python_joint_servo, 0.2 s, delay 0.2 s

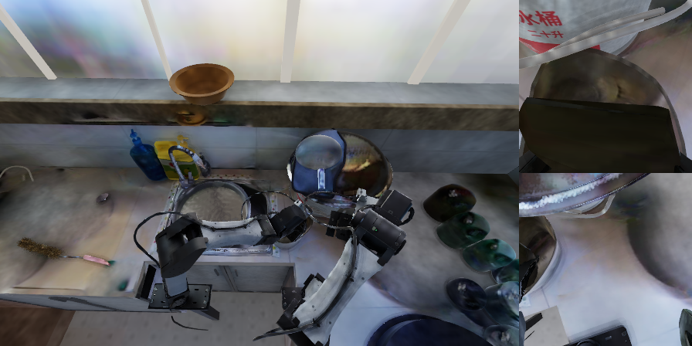R joints -42 55 85 -94 -11 -22, 137 -310 302, 45 -15 -88, -31 -95 1, 98. L joints -64 105 68 -9 -14 -9, 247 -189 115, 51 -51 -69, -74 -67 -6, 59. Camera -122 -49 887, 62 1 -79, 2 -100 0
right.servo_j([-0.739, 0.952, 1.477, -1.634, -0.195, -0.380])
right.gripper.move(0.098)
left.servo_j([-1.120, 1.828, 1.188, -0.159, -0.243, -0.164])
left.gripper.move(0.059)

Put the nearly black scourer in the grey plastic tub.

left.servo_j([-1.112, 1.859, 1.155, -0.165, -0.230, -0.151])
left.gripper.move(0.074)
